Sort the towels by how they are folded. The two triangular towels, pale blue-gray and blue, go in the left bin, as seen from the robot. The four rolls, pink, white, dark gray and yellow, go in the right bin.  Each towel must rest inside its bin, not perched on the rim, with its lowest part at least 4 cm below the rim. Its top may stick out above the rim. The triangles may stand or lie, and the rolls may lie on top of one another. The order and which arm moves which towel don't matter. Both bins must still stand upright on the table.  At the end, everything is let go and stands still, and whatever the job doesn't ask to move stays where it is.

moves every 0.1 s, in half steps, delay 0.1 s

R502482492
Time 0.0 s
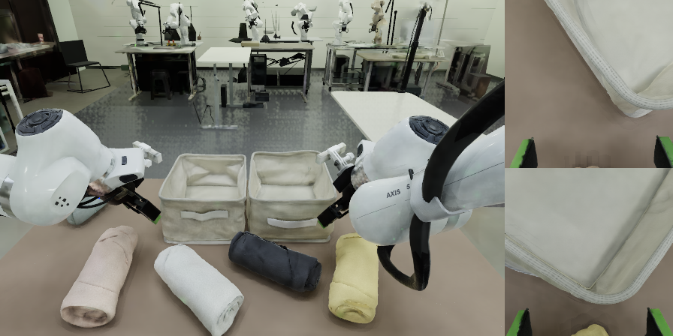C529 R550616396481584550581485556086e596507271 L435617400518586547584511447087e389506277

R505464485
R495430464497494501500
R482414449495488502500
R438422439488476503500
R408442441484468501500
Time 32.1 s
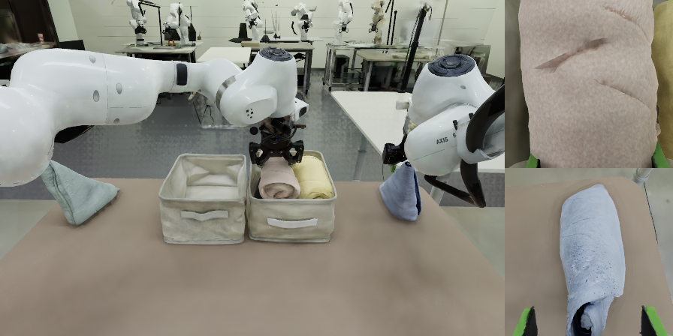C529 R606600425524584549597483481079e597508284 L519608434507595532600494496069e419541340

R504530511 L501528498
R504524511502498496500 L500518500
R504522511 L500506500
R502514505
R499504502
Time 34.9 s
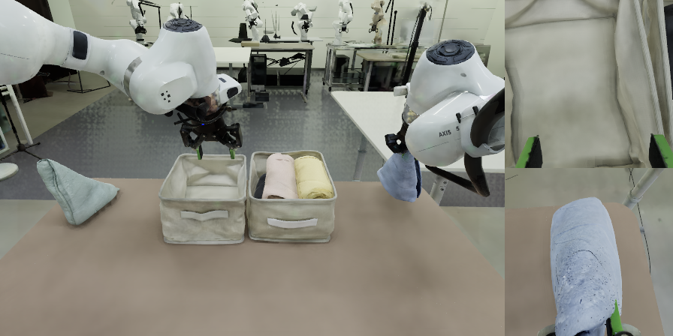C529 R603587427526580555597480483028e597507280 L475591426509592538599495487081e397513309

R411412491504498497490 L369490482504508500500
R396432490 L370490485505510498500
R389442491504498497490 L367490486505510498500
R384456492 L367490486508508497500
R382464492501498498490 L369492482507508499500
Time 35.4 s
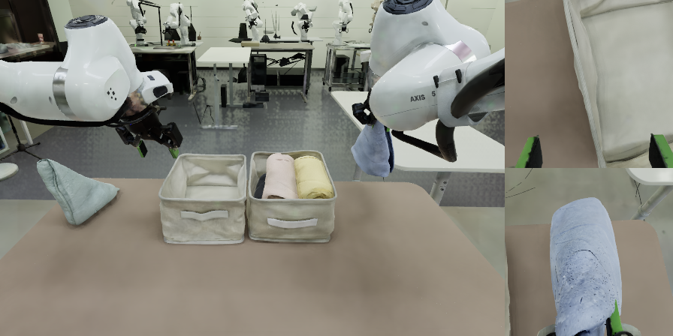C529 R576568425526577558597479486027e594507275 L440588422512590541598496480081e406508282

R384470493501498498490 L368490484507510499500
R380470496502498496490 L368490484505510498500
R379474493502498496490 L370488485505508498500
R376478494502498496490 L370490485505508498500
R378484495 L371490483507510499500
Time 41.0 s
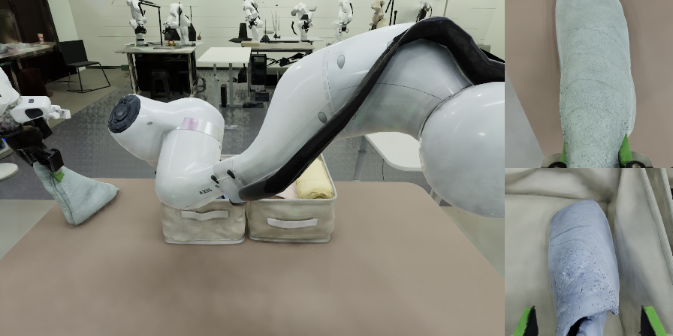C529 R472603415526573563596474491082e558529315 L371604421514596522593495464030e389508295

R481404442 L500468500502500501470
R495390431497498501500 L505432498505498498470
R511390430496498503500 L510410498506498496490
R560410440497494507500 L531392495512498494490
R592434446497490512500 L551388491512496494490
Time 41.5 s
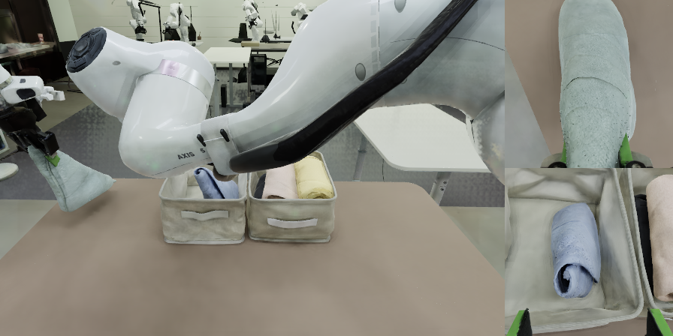C529 R471577400523574563597476493086e563520303 L373590421515595527593496465030e392507289

R628474468496488514500 L580404485514492493490
R636496480495488515500 L597420482517490493490
R635514487495488515500 L612448478517488493490
R634514488495486515500 L617464478516488494490
R635512487496486514500 L623478479516488494490
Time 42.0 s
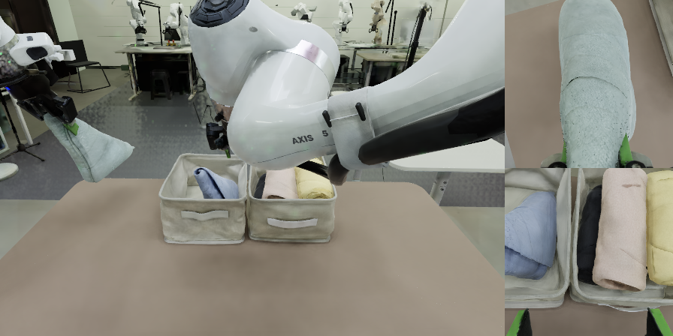C529 R503571393509579561599487503086e588508276 L396569417517590540596495471030e400507272

R634510488495486515500 L622480481518486495490
R625512489494488513500 L621484478517486497490
R616512489494488513500 L622480476517488497490e514514451
R580508489496490509500 L621480478516488494490e511514459
R556504494497492507500 L619482479516486494490
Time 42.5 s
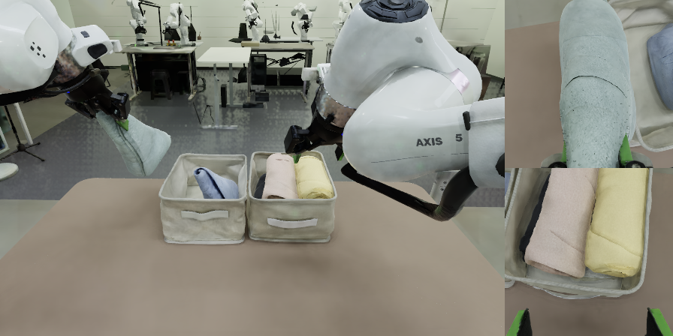C529 R536574391494581558599498513086e604510257 L429563411515583554598494482030e407511258

R520502496 L608482483514486498490
R504500500 L602482482515488501490
L570484489512492499490
L547488494507494499490
L517492501
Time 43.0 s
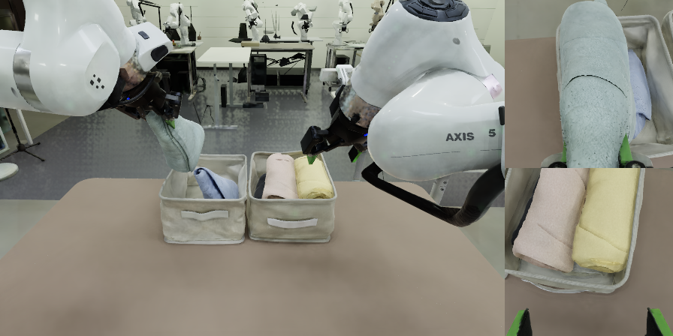C529 R541574390491582557599500516086e609511254 L454560406511576565599494490030e413515251

L505494504
L499496502
hold
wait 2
L500516500
L500538500
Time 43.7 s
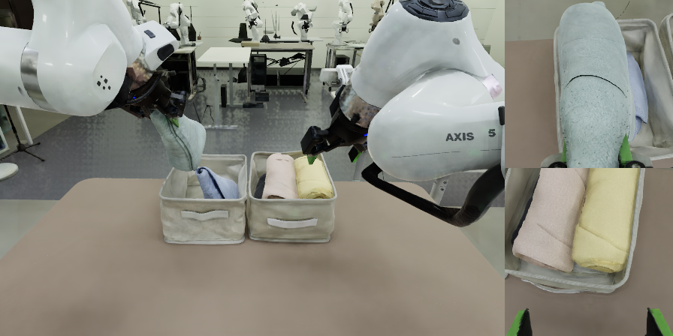C529 R541574390491582556599500516086e609511254 L455559406510575565599494491030e415515251

L500574500
L502594501500498500490
L502602501
L501598503
L500578504501498498490
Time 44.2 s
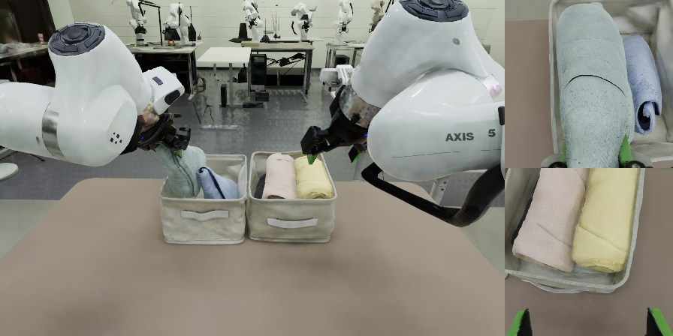C529 R541574390491582556599500516086e609511254 L455580406509576564600495492030e415514254

L501562503
L501540503502498501490
L500536500
L499520502
L499508502
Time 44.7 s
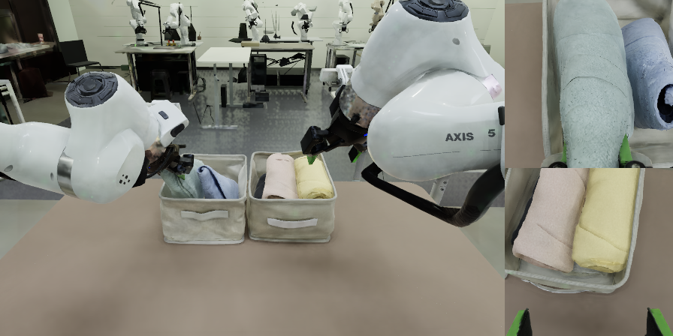C529 R541574390491582557599500516086e609511254 L455593406509576565600495493030e417513259

hold
hold
hold
L499500502500500500540
L499500502500500500540
L499500502500500500540
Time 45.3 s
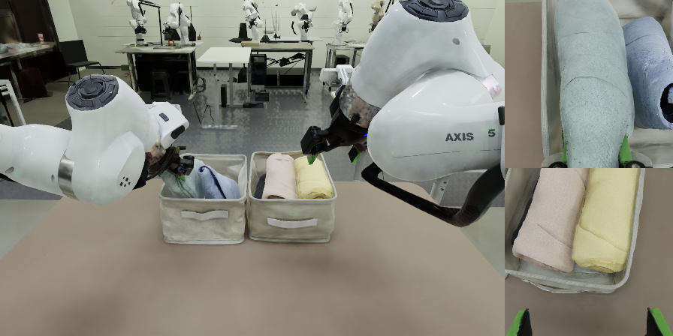C529 R541574390491582557599500516086e609511254 L455594406508575565600495493033e417513260

L500500500500500500533
L500500500500500500524
L501500498500500500516
L500484491500500500507
L498470481
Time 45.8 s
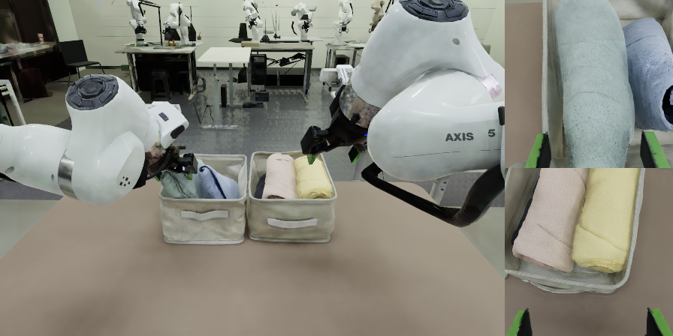C529 R541574390491582557599500516086e609511254 L455593406508575565600495493070e417514258

L495438460
L493420446
L492410438
L492414443
L493438459
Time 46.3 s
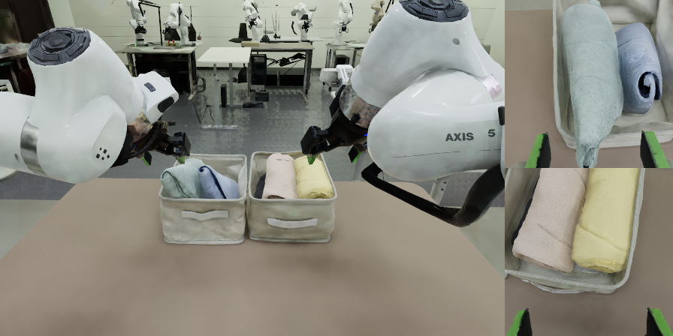C529 R541574390491582557599500516086e609511254 L454575396508575566600495493070e414519243

L496458471
L497486488
L500496496
hold
hold
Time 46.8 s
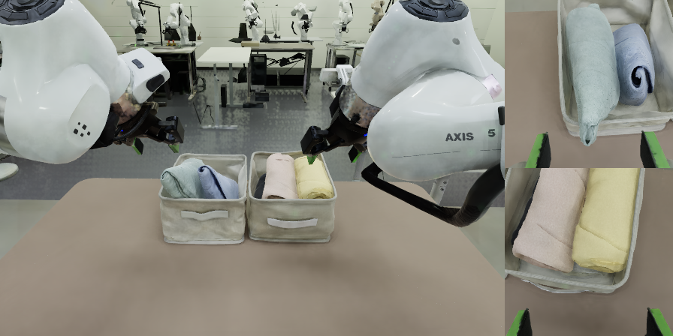C529 R541574390491582557599500516086e609511254 L453568391508575565600495493070e412522236

hold
hold
hold
hold
hold
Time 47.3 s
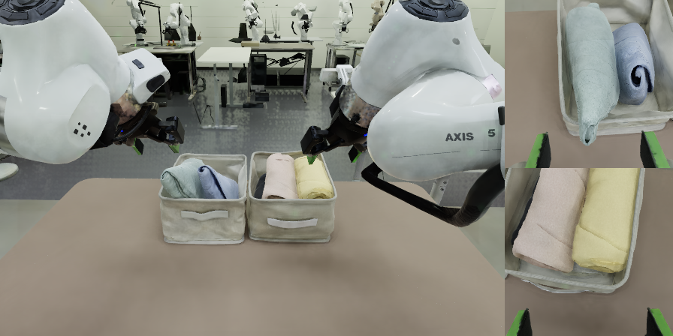C529 R541574390491582557599500516086e609511254 L453568391508575565600495493070e412522236

hold
hold
hold
hold
hold
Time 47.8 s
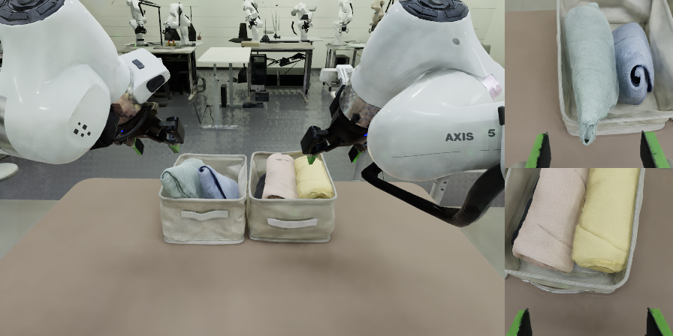C529 R541574390491582557599500516086e609511254 L453568391508575565600495493070e412522236

done
